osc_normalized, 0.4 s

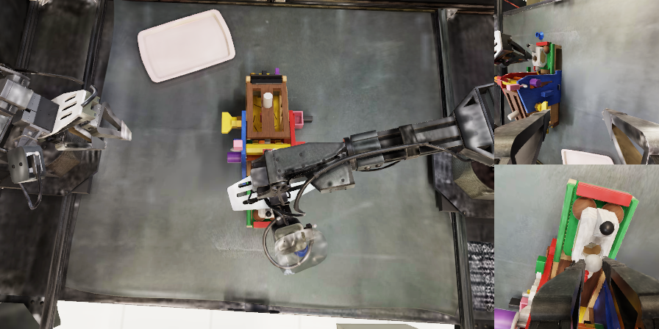R -93 -6 117, 0 1 -100, -31 95 1, 14. L -33 268 232, -12 -55 -82, -10 83 -55, 62. Camera -225 26 863, 25 2 -97, 5 -100 0

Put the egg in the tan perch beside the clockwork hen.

[0.001, -0.001, -0.001, 0.000, 0.000, 0.000, 0.69, 0.000, 0.000, 0.000, -0.001, 0.004, -0.001, -0.99]
